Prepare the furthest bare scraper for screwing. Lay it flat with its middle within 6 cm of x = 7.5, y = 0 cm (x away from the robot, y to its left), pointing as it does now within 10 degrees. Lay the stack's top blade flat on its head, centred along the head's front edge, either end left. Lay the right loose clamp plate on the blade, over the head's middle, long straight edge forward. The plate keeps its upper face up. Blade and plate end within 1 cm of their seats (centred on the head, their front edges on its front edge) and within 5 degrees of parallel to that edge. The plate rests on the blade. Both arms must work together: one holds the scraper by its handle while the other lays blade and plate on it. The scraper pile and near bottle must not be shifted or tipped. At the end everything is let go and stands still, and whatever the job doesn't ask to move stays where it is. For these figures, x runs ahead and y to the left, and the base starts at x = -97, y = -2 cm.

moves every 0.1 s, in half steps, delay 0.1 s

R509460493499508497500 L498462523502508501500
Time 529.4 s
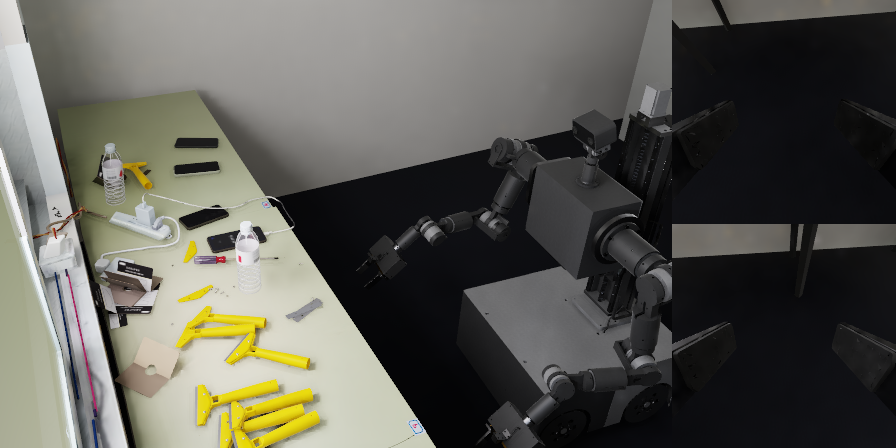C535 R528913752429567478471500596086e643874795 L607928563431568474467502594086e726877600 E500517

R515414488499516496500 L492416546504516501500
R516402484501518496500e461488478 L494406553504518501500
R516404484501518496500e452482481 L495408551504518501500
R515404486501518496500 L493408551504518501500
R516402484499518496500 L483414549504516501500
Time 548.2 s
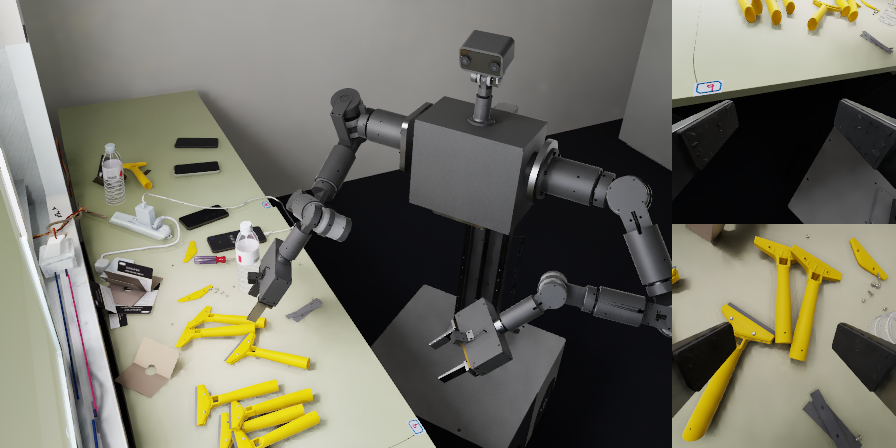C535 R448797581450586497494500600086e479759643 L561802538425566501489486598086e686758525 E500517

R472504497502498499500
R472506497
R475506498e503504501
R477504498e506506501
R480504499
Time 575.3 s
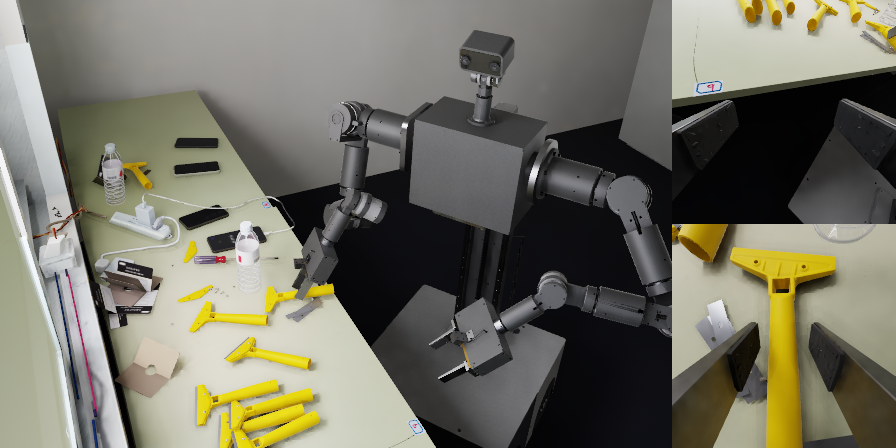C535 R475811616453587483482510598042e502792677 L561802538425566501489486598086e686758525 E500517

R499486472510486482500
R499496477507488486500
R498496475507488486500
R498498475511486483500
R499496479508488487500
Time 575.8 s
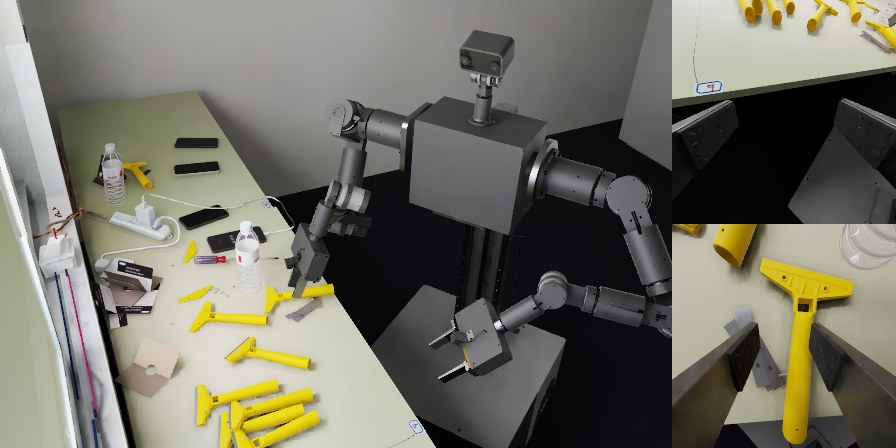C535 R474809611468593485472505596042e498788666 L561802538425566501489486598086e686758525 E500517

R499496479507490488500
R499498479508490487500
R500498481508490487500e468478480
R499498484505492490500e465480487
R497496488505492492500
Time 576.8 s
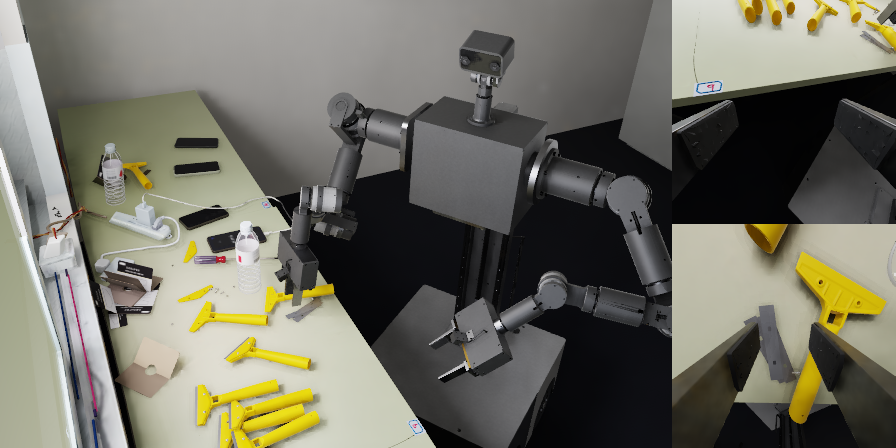C535 R474809603489599494457500590042e489779656 L561802538425566501489486598086e686758525 E500517

R498498494502496496500
R500498493502496496500
R498496494502496496500
R498498494502496496500
R500498493502496496500e482486498
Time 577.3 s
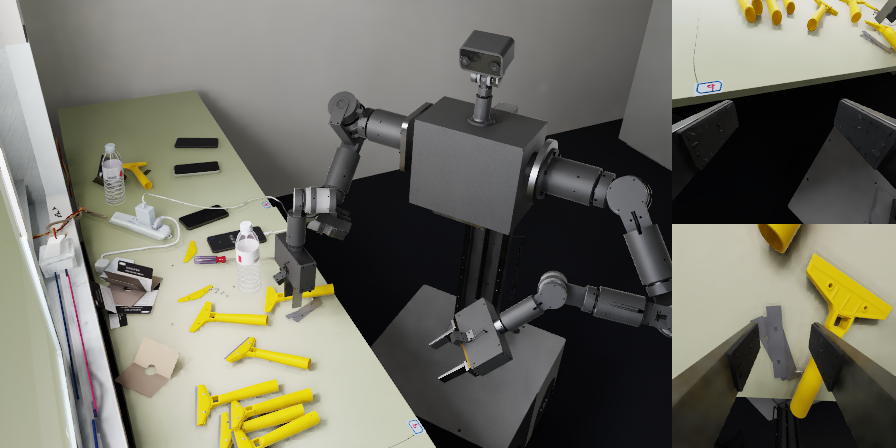C535 R474809601493600497454500589042e485776654 L561802538425566501489486598086e686758525 E500517

R500498493502496496500e479484497
R498498494502496496500
R500498493502496496500
R499498491502496496500
R500498493504496495500
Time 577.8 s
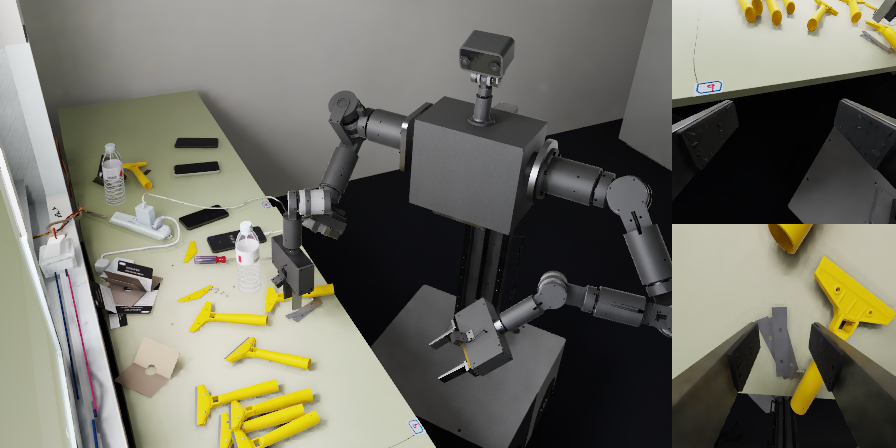C535 R474809599497600499451499587042e482773653 L561802538425566501489486598086e686758525 E500517

R500498493504496495500
R498498494
Re488494503
Re489496505
hold
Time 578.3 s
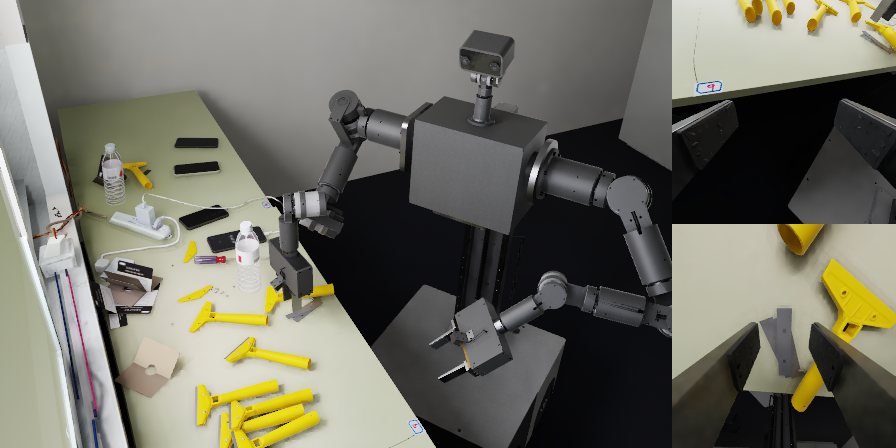C535 R474809598500600501449499586042e480771651 L561802538425566501489486598086e686758525 E500517

hold
hold
R500506500499498498492
R500512500499498498492
R500512500500500500486
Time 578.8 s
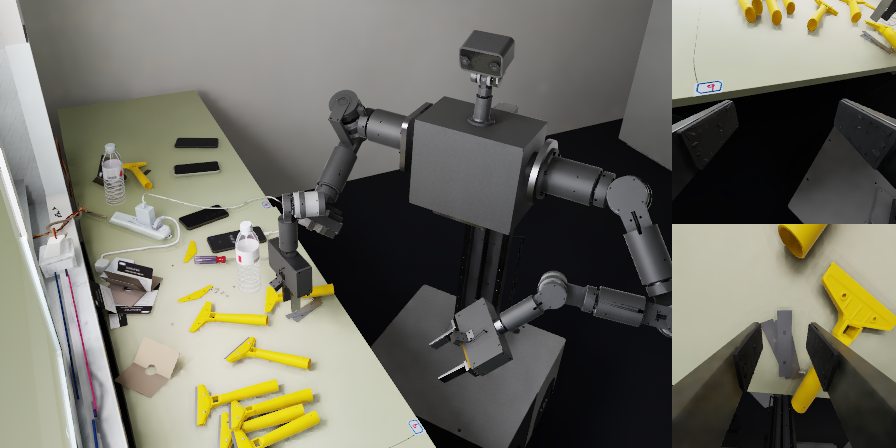C535 R474809598500600500449500586037e480771652 L561802538425566501489486598086e686758525 E500517

R499512498500500500488
R497510499
R498508501
R500506500
R500506500
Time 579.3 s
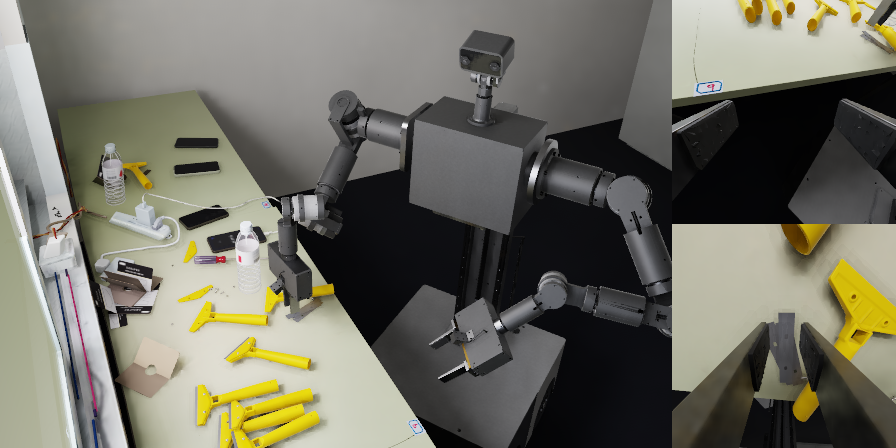C535 R474812597501600499449501586025e480772653 L561802538425566501489486598086e686758525 E500517

R500506500
R500508500501500497500
R500506500
R500506500
R500506500
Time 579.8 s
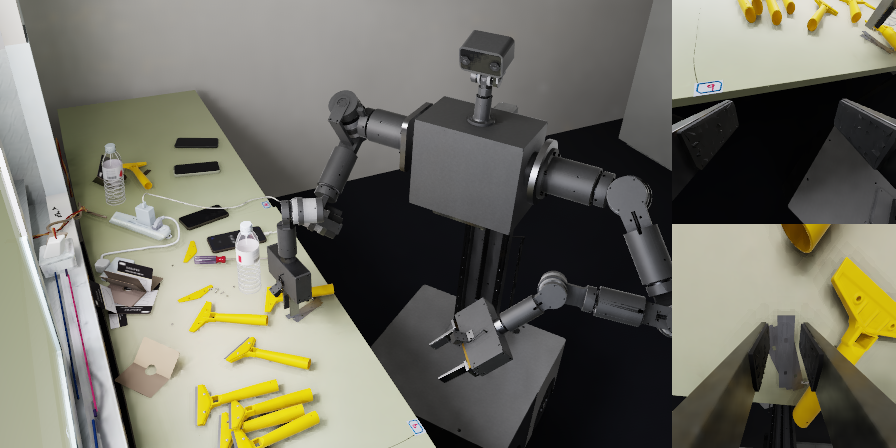C535 R473814597501600500449501586025e480772653 L561802538425566501489486598086e686758525 E500517

R500506500
R500506500
R498506501
R498506501
R500506500
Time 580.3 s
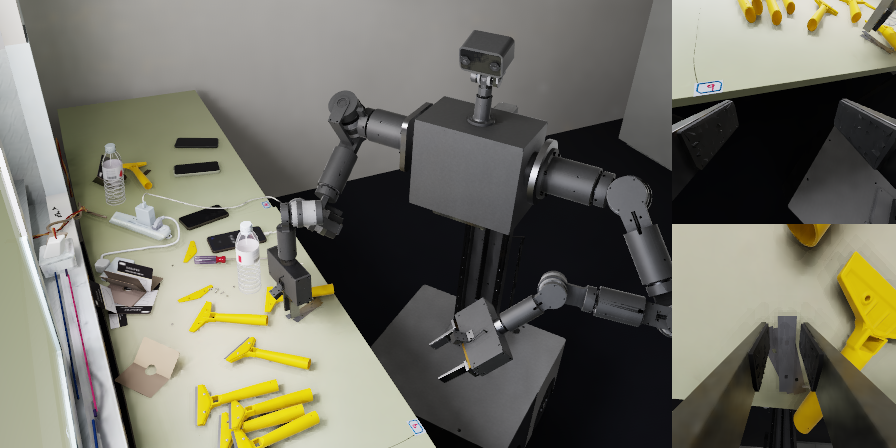C535 R474816597502600500449501586025e480773654 L561802538425566501489486598086e686758525 E500517

R500504500
hold
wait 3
R499502503
R499502506
R499502506
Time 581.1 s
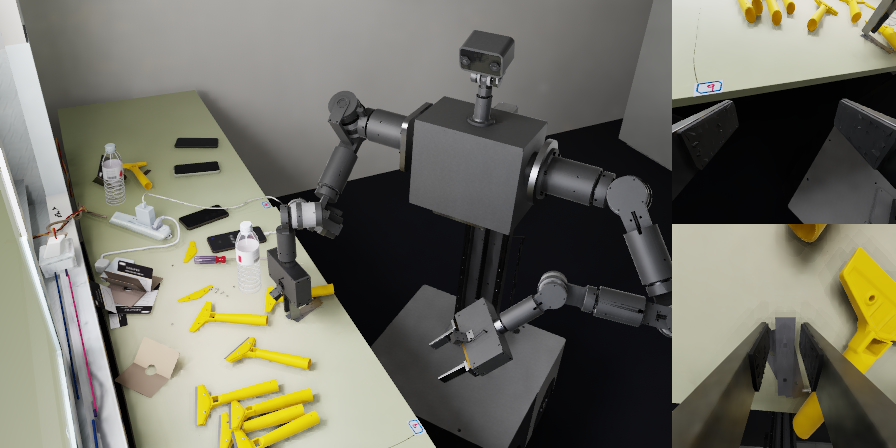C535 R473817598502600500449501586025e480773655 L561802538425566501489486598086e686758525 E500517

R499502503
R500502500
R500502500
R500502500
R500502500
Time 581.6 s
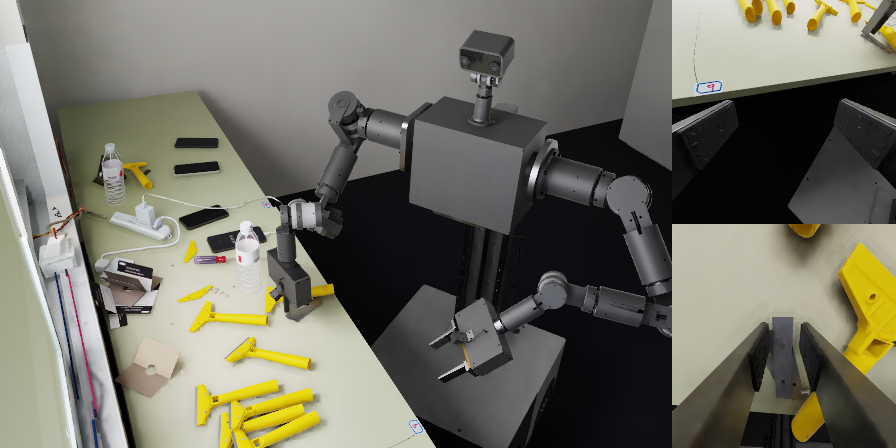C535 R473818598502600500449501586025e480774655 L561802538425566501489486598086e686758525 E500517

R500502500
R500502500
R500502500
R500502500
R500504500
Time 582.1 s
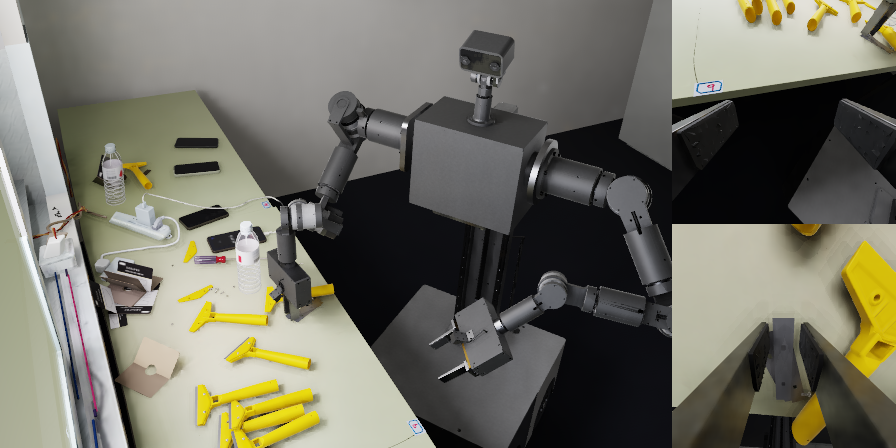C535 R473818598502600500449501586025e480774656 L561802538425566501489486598086e686758525 E500517

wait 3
R500498500
R500496500
R500494500
hold
R500498500500500500495
R501500502500500500495
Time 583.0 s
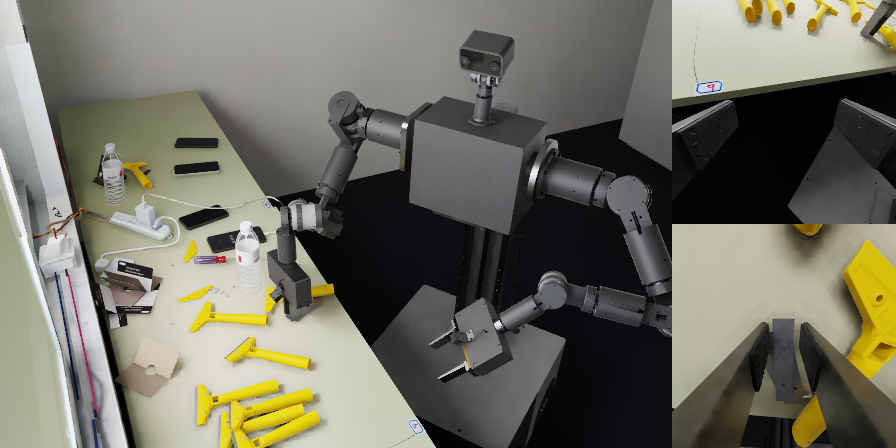C535 R473819598502600500448501586022e480774656 L561802538425566501489486598086e686758525 E500517

R500500500500500500492
R500498500500500500492
R500498500500500500492
R500500500500500500495
R500500500500500500495
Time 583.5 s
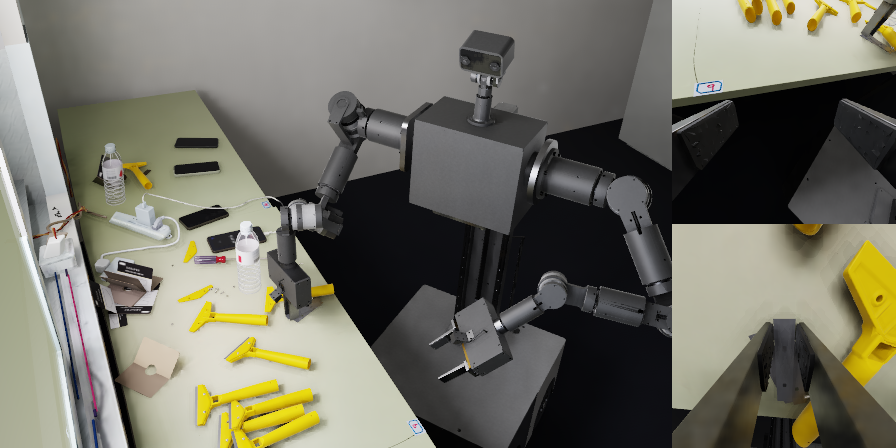C535 R473819598502600500448501586018e480774656 L561802538425566501489486598086e686758525 E500517

R500498500500500500506
hold
hold
hold
R500482500
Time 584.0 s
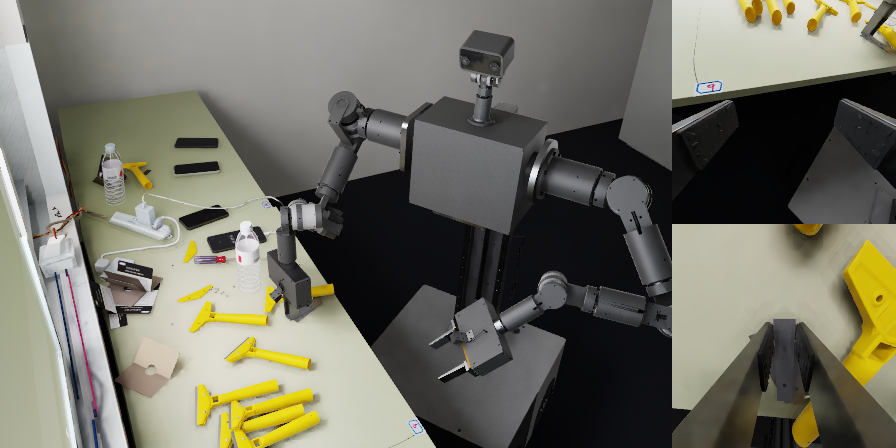C535 R473819598502600500448501586018e480774655 L561802538425566501489486598086e686758525 E500517

R500462500
R500456500
R500458500
R500458500
R500456500
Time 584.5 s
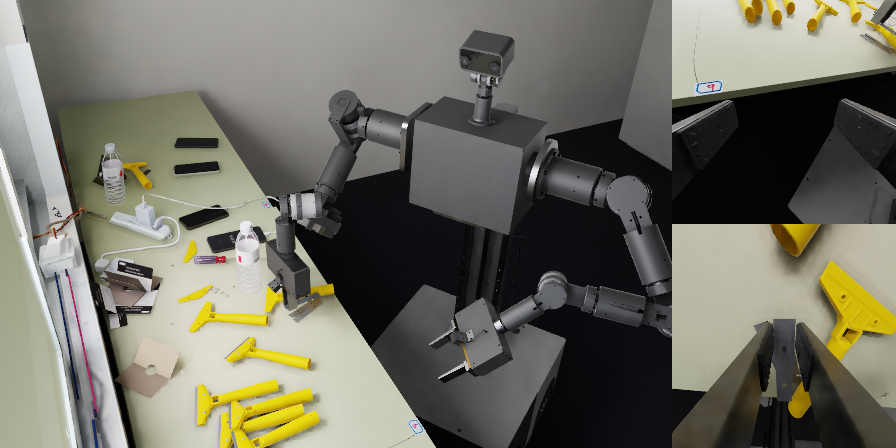C535 R473809599501600500449500586018e479771653 L561802538425566501489486598086e686758525 E500517

R499474498
R501494497
hold
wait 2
R511498495499494498500
R521498489499486498500
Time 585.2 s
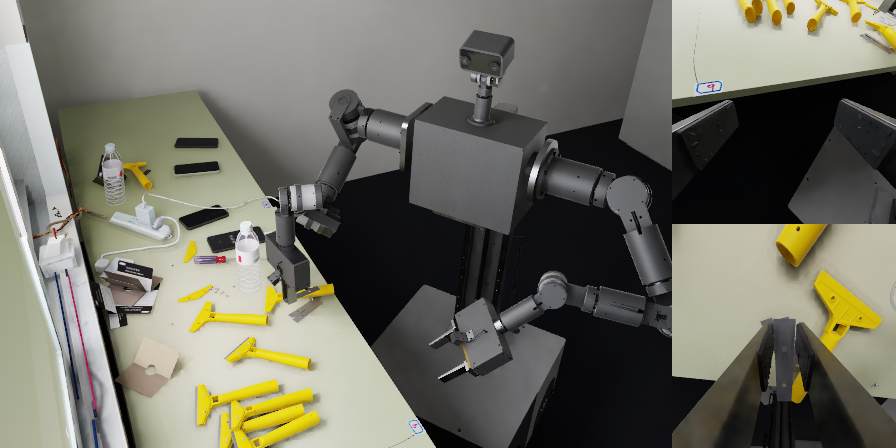C535 R473805598502600500447501585018e479769650 L561802538425566501489486598086e686758525 E500517

R525500486496484498500
R523500485496486498500
R518498488499488498500
R520498490499488498500
R522500486496486498500
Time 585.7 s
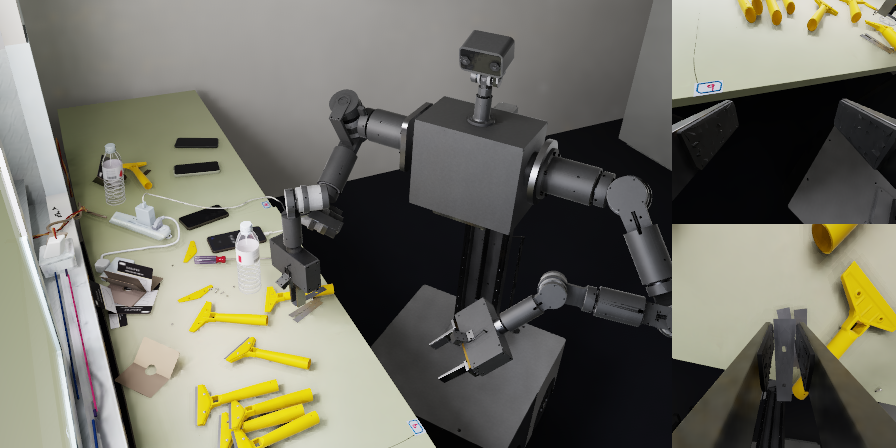C535 R479805595504600498438504578018e480768649 L561802538425566501489486598086e686758525 E500517

R523500485496484498500
R525500486498484497500e495492496
R520498490499488498500e493490497
R517498489499488498500
R522500486498486497500
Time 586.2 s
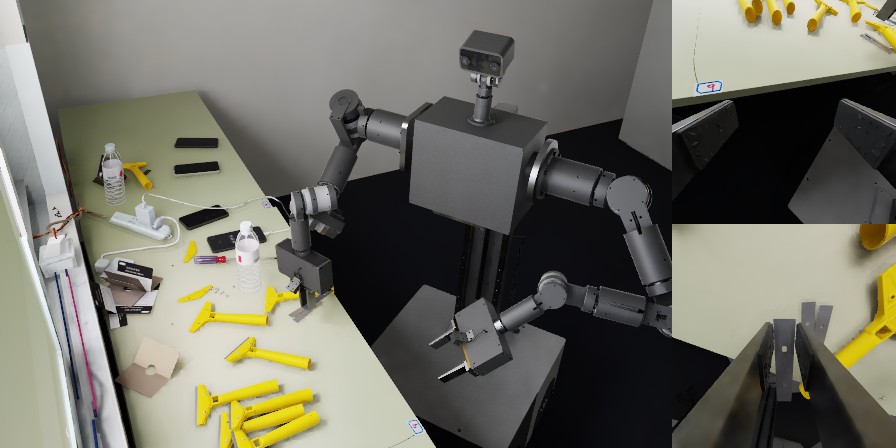C535 R485805591507600497427507568018e481767648 L561802538425566501489486598086e686758525 E500517

R525500486496486498500
R525498486496484498500
R518498488499488498500
R518498488499488498500
R523500487498486497500
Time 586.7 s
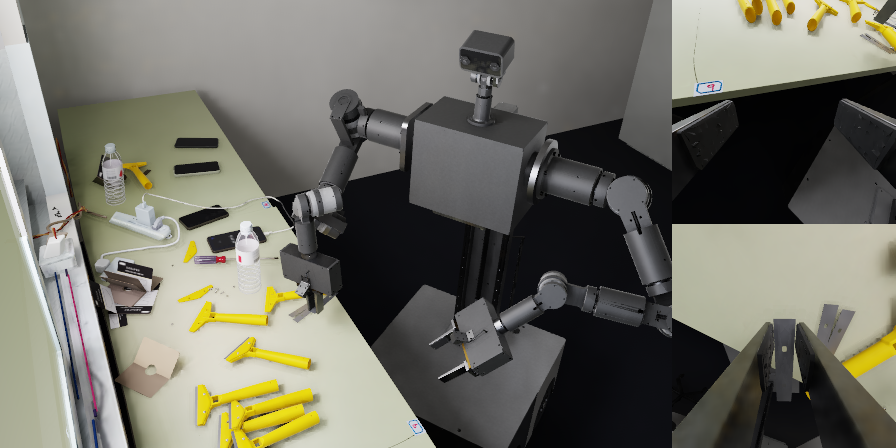C535 R491805588509599496419510558018e482766646 L561802538425566501489486598086e686758525 E500517

R525500486496486498500
R523498485496484498500
R518498488499488498500
R520500490499488498500
R523500487498486497500
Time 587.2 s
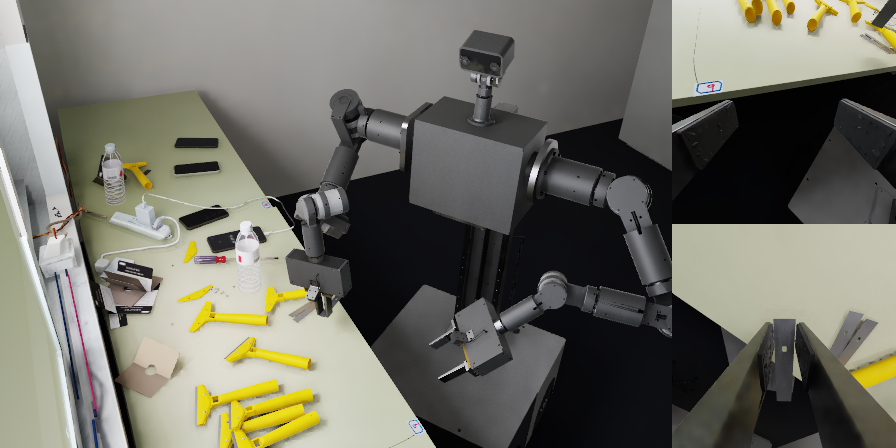C535 R497805584512599495412513546018e484765644 L561802538425566501489486598086e686758525 E500517

R523498485498486497500e496488493
R523498485496484498500e496486493
R517500489497488499500
R518500491499490498500
R521498489499488498500
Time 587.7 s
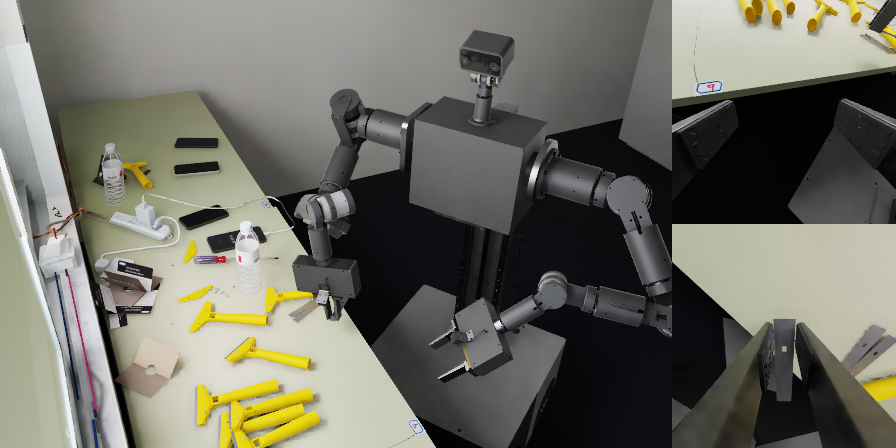C535 R503805581515599494408516535018e485763643 L561802538425566501489486598086e686758525 E500517

R518498488497488499500
R517500489496488498500
R516500492499490498500
R514498493499492498500
R510498493499494498500e493488497
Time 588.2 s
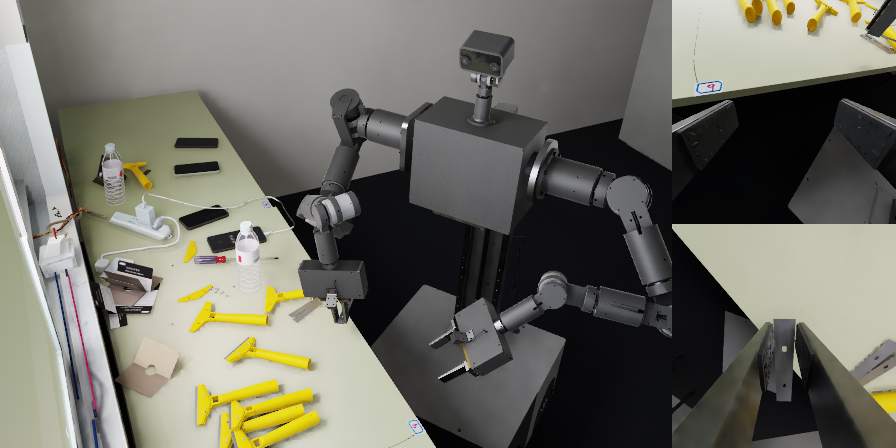C535 R507805578517598494405518525018e486762641 L561802538425566501489486598086e686758525 E500517

R508500495499494498500e491488497
R510500493499494498500
R510498493500494500500
R508498495500494500500
R508498495499494498500
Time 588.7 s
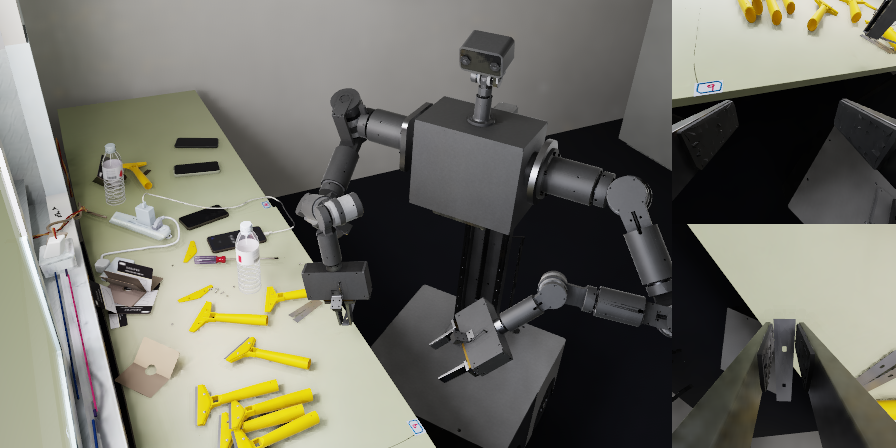C535 R509805577518598494404519520018e486760640 L561802538425566501489486598086e686758525 E500517

R507500496
R505500497498496501500
R505498497
R507498496499496498500e490490499
R507500496e490488499
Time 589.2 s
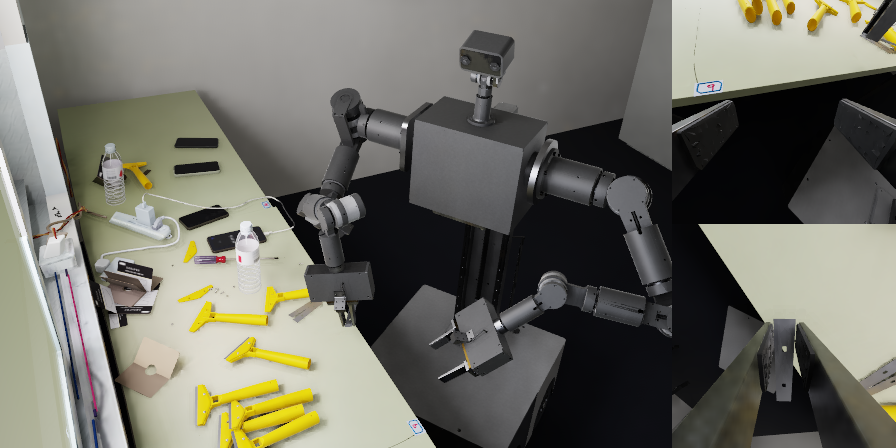C535 R512805576519598494403520515018e486760639 L561802538425566501489486598086e686758525 E500517

R503500498500496500500
R505498497
R508498497499496498500
R505500497
R505500497500496500500
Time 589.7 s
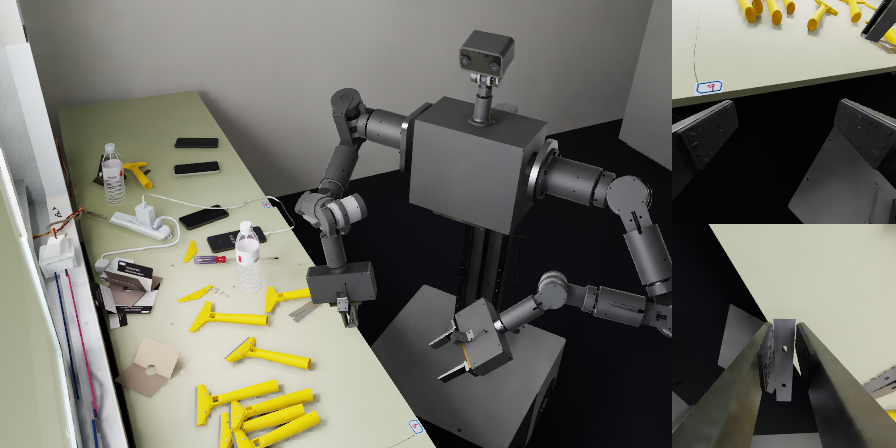C535 R513805575520598494403521512018e486758639 L561802538425566501489486598086e686758525 E500517

R507498496
R505498497
Re491494501
Re489494502
hold
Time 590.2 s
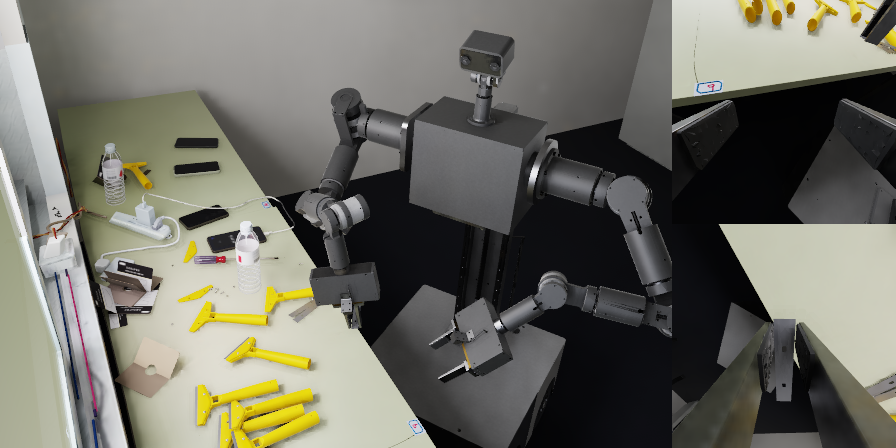C535 R515805574520598495403521510018e486757638 L561802538425566501489486598086e686758525 E500517

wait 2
B501495502
B500490503
B500486503
B500482505
B499481505
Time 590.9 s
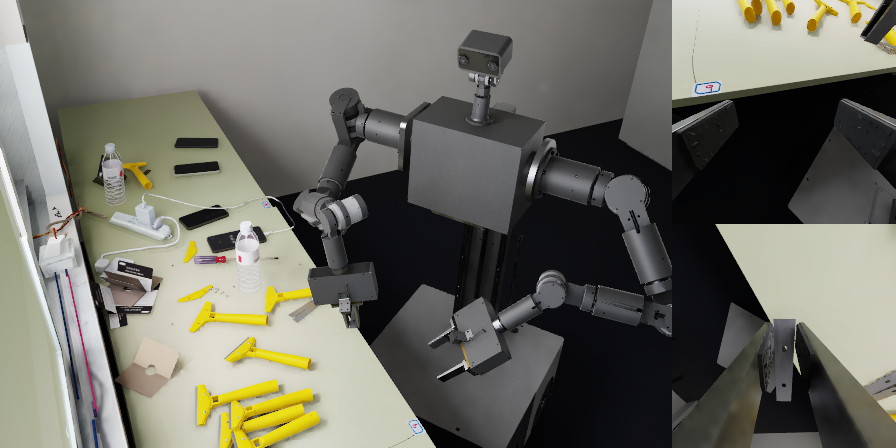C535 R513805575520598495403521510018e484757638 L561802539425566500488486598086e685758526 E500517

B499480505
B499480505
B499480504
B499480504
B499480505
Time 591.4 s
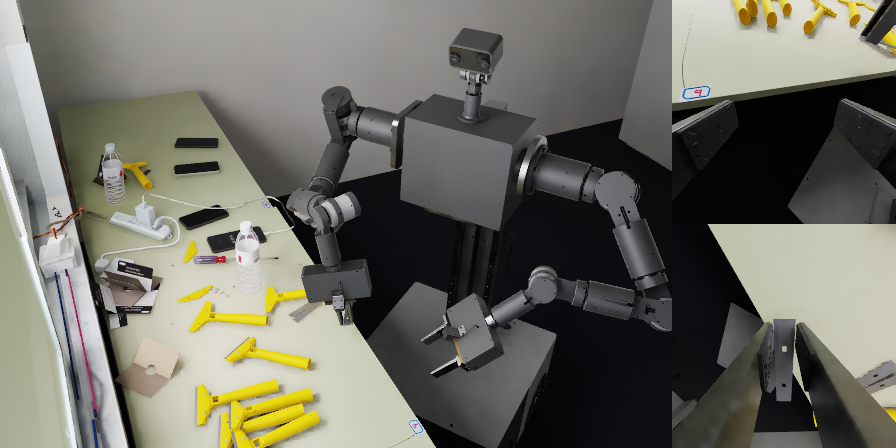C535 R509805578520598495402521508018e479757641 L557802542425566500487486598086e681758531 E500517

B499480505
B499480505
B499480505
B499480505
B499480505
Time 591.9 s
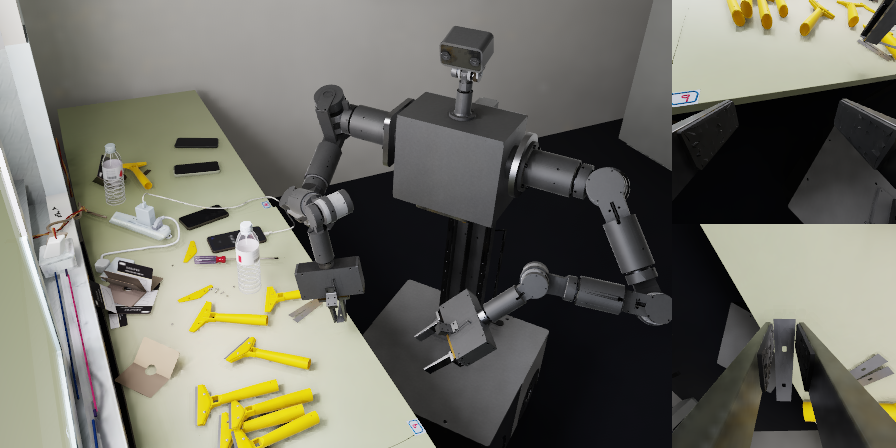C535 R505805580520598495402521507018e475757643 L553802545425566499486486598086e678758536 E500517

B499480505
B499480505
B499480504
B499480504
B499480505
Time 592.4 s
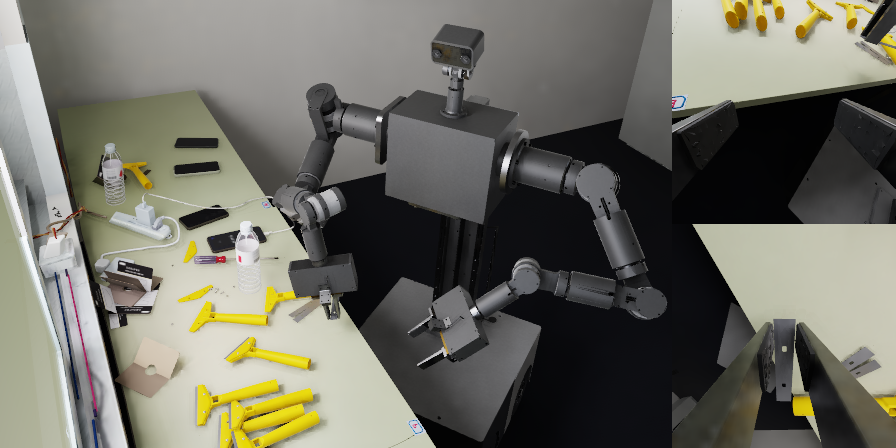C535 R501805583520598496402521506018e469757646 L549802549425566498485486598086e674758541 E500517

B499480505
B499480505
B499480505
B499480505
B499480505
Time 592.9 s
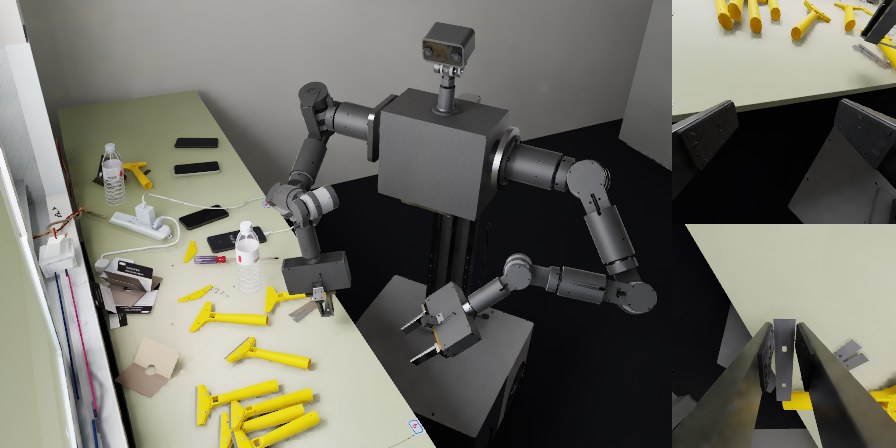C535 R497805586520598496402521505018e464757648 L545802552425566497484486598086e670758546 E500517

B499480504
B499480505
B499480504
B499480504
B499480505
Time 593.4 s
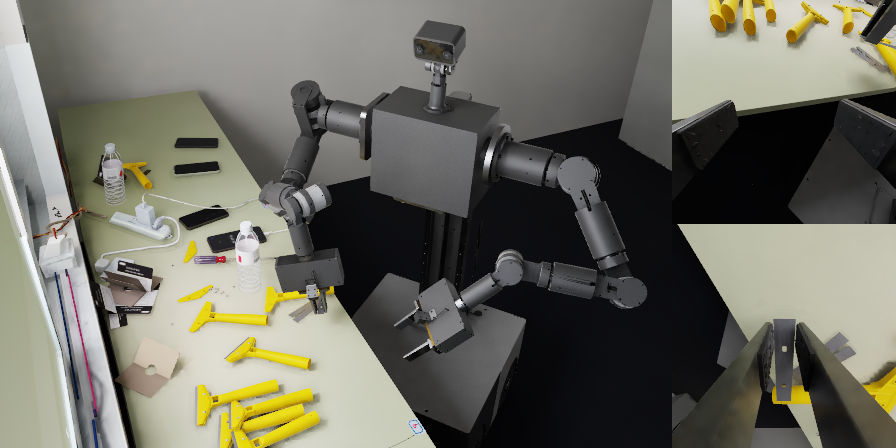C535 R492805588520598496402521504018e459757650 L542802555425566496483486597086e666758550 E500517

B499480505
B499480505
B499480505
B499480505
B499480505
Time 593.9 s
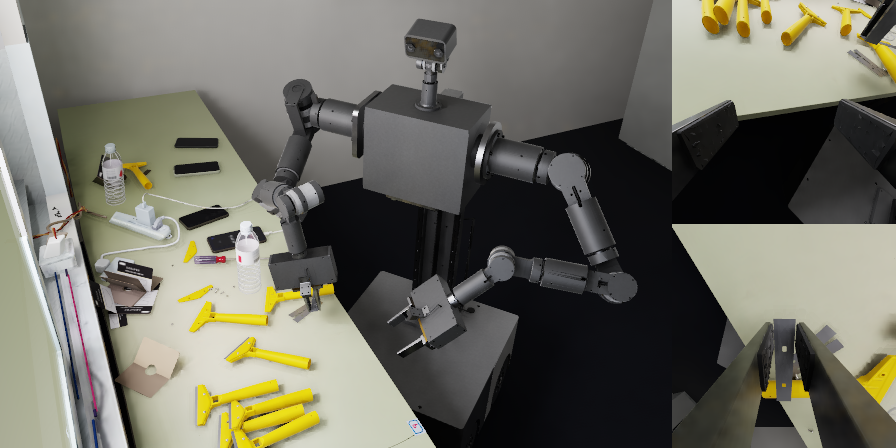C535 R489805590520598496402521503018e455757652 L538802558425566495481486597086e663758554 E500517

B499480505
B499480505
B499480504
B499480504
B499480505
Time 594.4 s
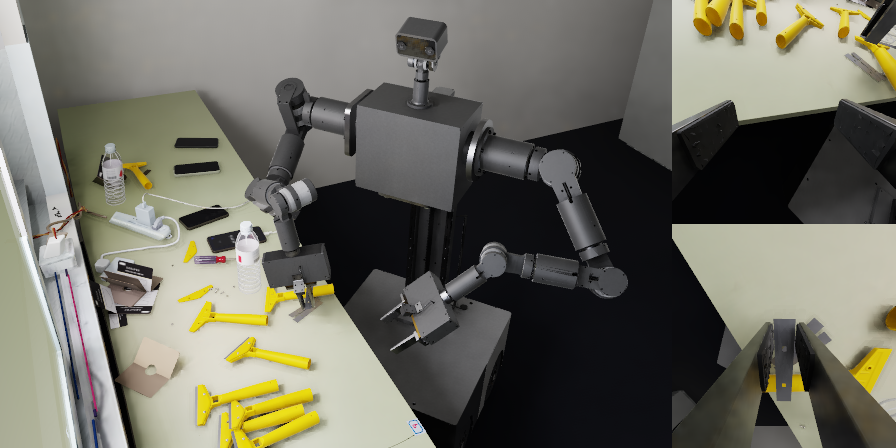C535 R484805593520598497402521502018e450757654 L534802561425566494480486597086e659758559 E500517

B499480505
B499480505
B499480505
B499480505
B499480505
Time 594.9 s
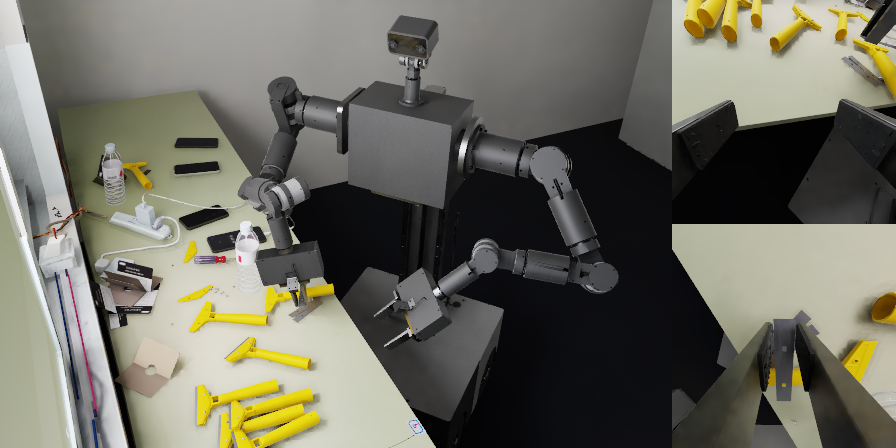C535 R480805596520598497402521500018e445757656 L530802564426566493479486597086e655758563 E500517

B499480504
B499480504
B499480504
B499480505
B499480505
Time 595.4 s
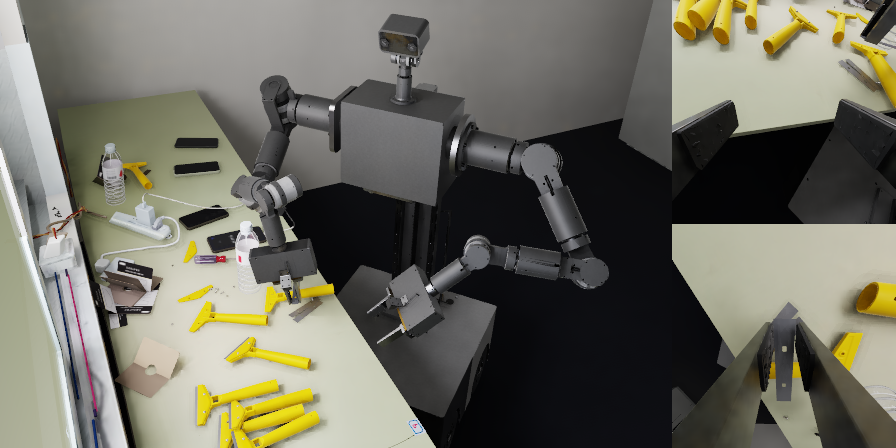C535 R475805598521598497402521499018e440757658 L526802567426566493478486597086e651758568 E500517

B499480505
B499480505
B499480505
B499480505
B499480505
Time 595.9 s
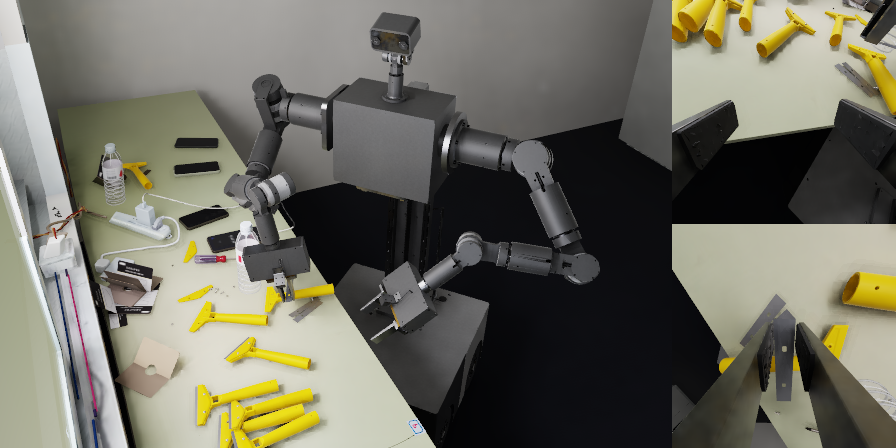C535 R471805600521598497402521498018e435757660 L522802570426566492477486596086e647758572 E500517

B499480505
B499485503
B499490502
B500494501
hold
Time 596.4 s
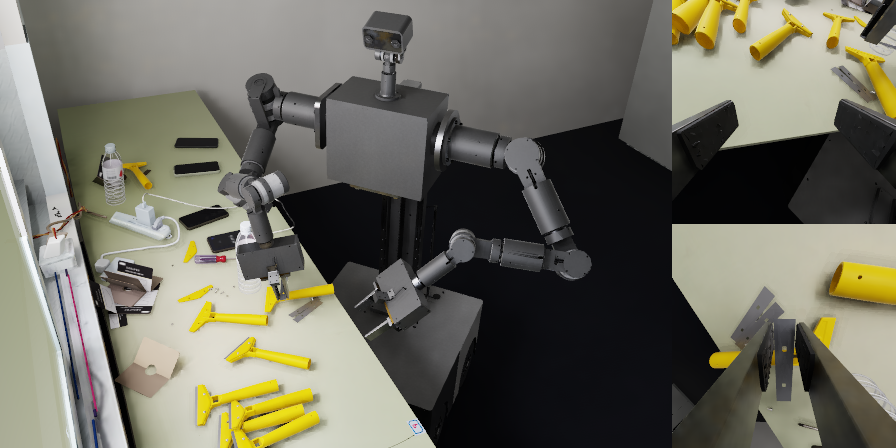C535 R468805602521598497402521497018e431757662 L519802572426566491476486596086e644759575 E500517

hold
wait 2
L494500512
L488500521502502499500
L484500523
L484502523
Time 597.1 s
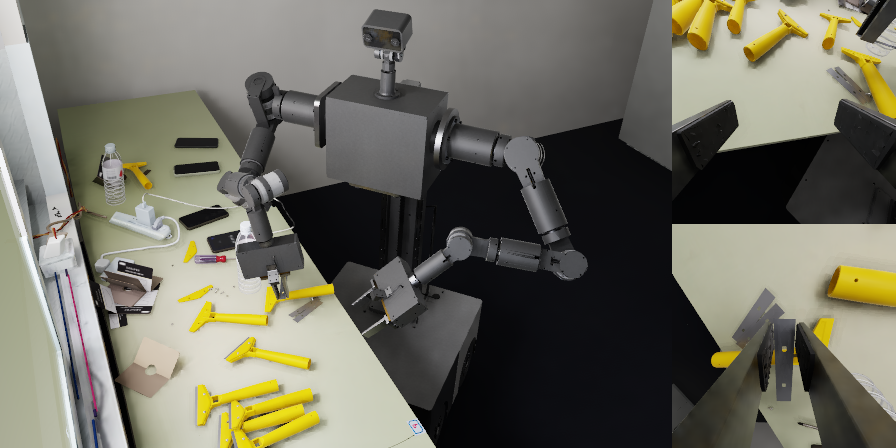C535 R468804601521598497402521497018e431756662 L517802575426566492477485596086e641761577 E500517

L485502525502502499500
L485500525
L484500523
L492500515
L492500515502500499500
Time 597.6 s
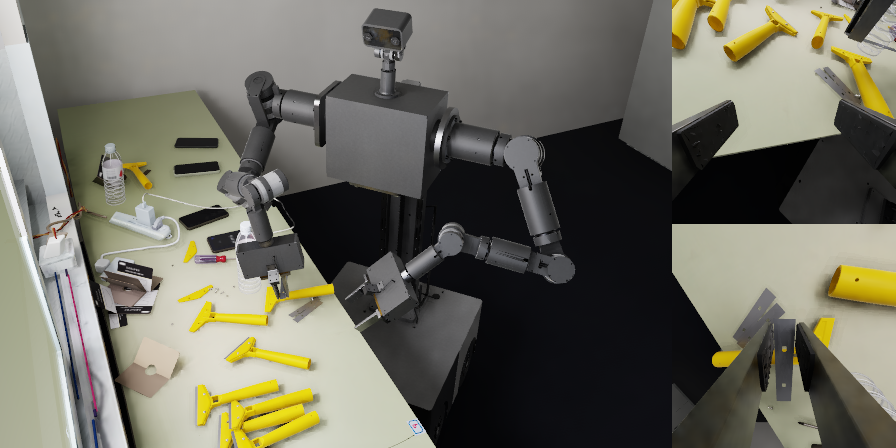C535 R468804602521598497402521497018e431755662 L513802581426567494478484596086e636766579 E500517

L488500521
L484502523502502499500
L484502523
L484500523
L485502525502502499500
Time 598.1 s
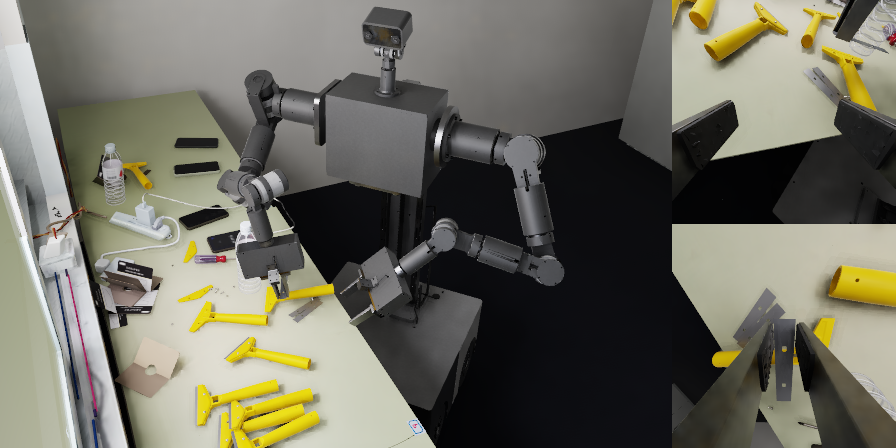C535 R468804602521598497402521497018e431755662 L509803587426567495478483596086e631770583 E500517

L485502525
L491500513e477534526
L491502513502500499500e475538532
L486502522
L485500525502502499500
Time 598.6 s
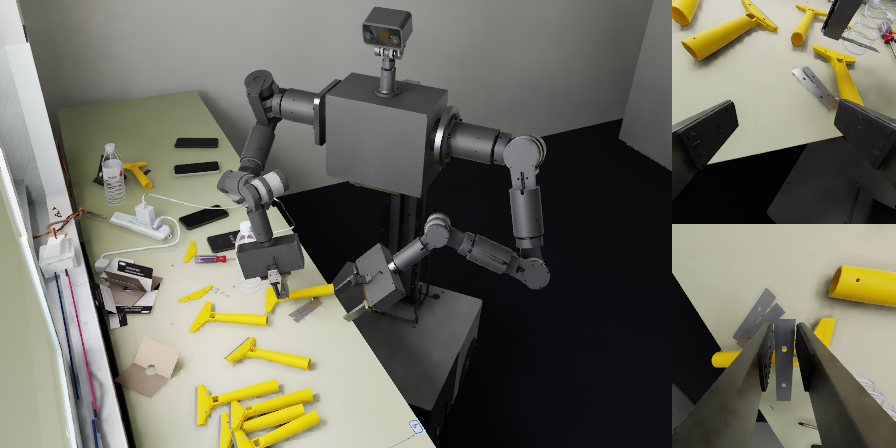C535 R468804602521598497402521497018e431755662 L506803592427568497479482596086e626777589 E500517

L485502525e468532535
L484502523502500499500e463542549
L485502525
L487502524502502499500
L492500515e473524535
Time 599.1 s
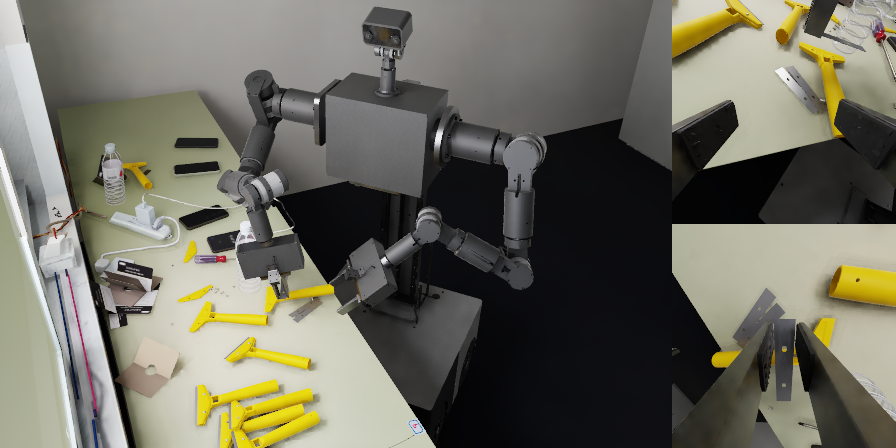C535 R468804602521598497402521497018e431755662 L502804599427569499481481596086e618783598 E500517

L490500516e469532551
L487504524504498498500
L486502522
L486502522e468522544
L487502524502502499500e465524557
